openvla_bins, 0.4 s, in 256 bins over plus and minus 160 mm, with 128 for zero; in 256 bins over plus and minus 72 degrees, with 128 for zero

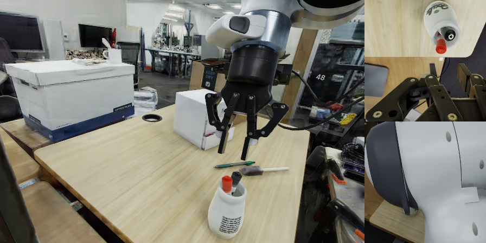R 89 48 326, -21 98 2, 86 20 -47, 34. Camera 345, 10 -91 -39

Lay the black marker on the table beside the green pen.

144 156 151 127 119 150 101
